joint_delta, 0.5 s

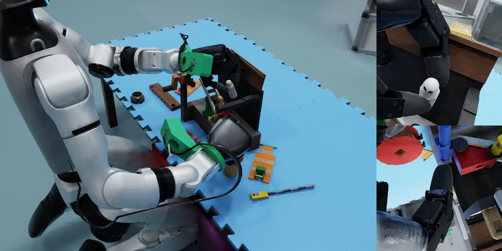R joints 0 -33 8 17 -39 -25 -20, 315 -159 89, 41 47 -78, 76 30 58, 51, tips 3 55 128, 0 115 121, -42 46 51. L joints -49 0 -43 22 22 48 12, 394 -83 172, 25 -58 -78, -90 16 -41, 17, tips -4 -77 126, -5 -101 122, -46 -48 60. Camera -94 -681 655, 41 67 -62, 85 -53 0

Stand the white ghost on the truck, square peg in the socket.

R500500500500500500500507t500501500i500500500m500500500 L459458528551457563432483t500500500i500500500
